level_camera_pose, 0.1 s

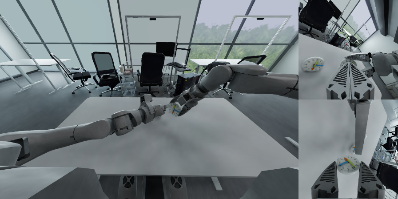R 184 410 451, -30 88 37, -47 -47 75, 95. L 128 372 436, 70 31 65, 64 -67 -36, 0. Base. Camera 576, 0 59 81, 100 0 0
R546603363470588537453453575095 L532593359570531565564433464000 B500500500

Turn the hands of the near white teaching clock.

R546603363470588537454453575069 L532593358570531565564432464000
